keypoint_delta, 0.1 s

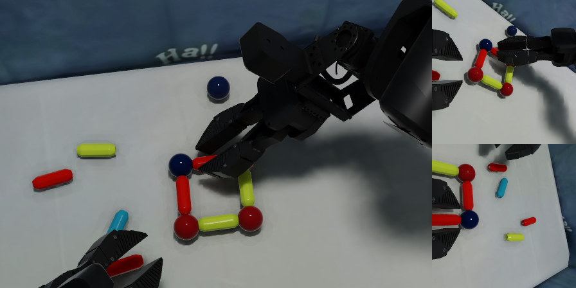R -8 729 308, -68 71 -21, -12 17 98, 29. L -88 689 165, 42 67 61, 54 36 -76, 30. Camera 761, 0 91 41, 100 0 0

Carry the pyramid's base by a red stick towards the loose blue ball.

R500500500496505529503495471 L509498516513500486511501497
